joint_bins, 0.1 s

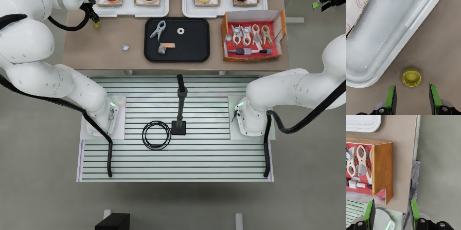R joints 17 -25 -50 -124 1 98 -30, 366 -620 235, 0 38 -93, 3 -93 -38, 51. L joints -31 -16 34 -148 13 135 43, 428 431 57, 0 1 -100, -76 -65 0, 48. Camera -315 8 1108, 22 1 -98, 1 -100 -1

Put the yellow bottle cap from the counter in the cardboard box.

128 128 128 128 128 128 128 148 127 132 130 126 127 133 129 139
